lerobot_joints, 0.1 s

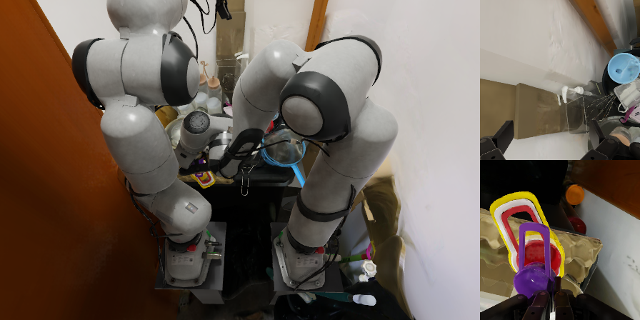R joints 61 -2 -8 -153 -46 171 -101, 279 216 178, 32 25 -91, -32 94 15, 4. L joints -34 0 26 -95 -15 130 88, 688 65 574, 53 -29 -80, -84 -8 -53, 89. Camera -309 -5 959, 60 3 -80, 2 -100 -2
{"right_j1.pos": 60.6, "right_j2.pos": -2.3, "right_j3.pos": -8.3, "right_j4.pos": -152.7, "right_j5.pos": -45.9, "right_j6.pos": 171.3, "right_j7.pos": -101.1, "right_grip.pos": 5, "left_j1.pos": -34.1, "left_j2.pos": -0.3, "left_j3.pos": 26.4, "left_j4.pos": -95.5, "left_j5.pos": -14.9, "left_j6.pos": 129.6, "left_j7.pos": 87.9, "left_grip.pos": 100}

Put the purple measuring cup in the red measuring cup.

{"right_j1.pos": 59.1, "right_j2.pos": 1.5, "right_j3.pos": -9.2, "right_j4.pos": -151.9, "right_j5.pos": -53.2, "right_j6.pos": 175.9, "right_j7.pos": -96.1, "right_grip.pos": 0, "left_j1.pos": -34.1, "left_j2.pos": -0.3, "left_j3.pos": 26.4, "left_j4.pos": -95.5, "left_j5.pos": -14.9, "left_j6.pos": 129.6, "left_j7.pos": 87.9, "left_grip.pos": 100}
